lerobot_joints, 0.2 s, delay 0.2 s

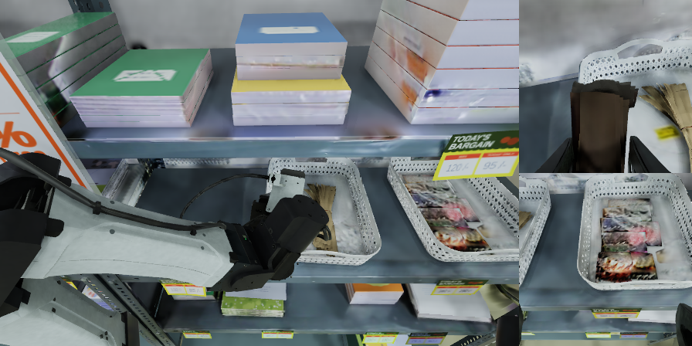R joints 53 7 53 -91 41 36, 105 -355 229, 84 3 -54, 1 -100 -4, 98. L joints -66 86 39 15 -56 -21, 273 43 157, 95 -10 -30, -13 -99 -11, 35. Camera -87 74 557, 74 2 -67, 1 -100 -2
{"right_j1.pos": 52.9, "right_j2.pos": 7.5, "right_j3.pos": 53.2, "right_j4.pos": -91.2, "right_j5.pos": 41.1, "right_j6.pos": 36.5, "right_grip.pos": 100, "left_j1.pos": -65.7, "left_j2.pos": 86.1, "left_j3.pos": 39.1, "left_j4.pos": 15.1, "left_j5.pos": -55.6, "left_j6.pos": -20.9, "left_grip.pos": 36}

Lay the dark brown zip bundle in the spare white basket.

{"right_j1.pos": 52.9, "right_j2.pos": 7.5, "right_j3.pos": 53.2, "right_j4.pos": -91.2, "right_j5.pos": 41.1, "right_j6.pos": 36.5, "right_grip.pos": 100, "left_j1.pos": -64.4, "left_j2.pos": 99.8, "left_j3.pos": 50.0, "left_j4.pos": 16.9, "left_j5.pos": -55.9, "left_j6.pos": -26.9, "left_grip.pos": 20}
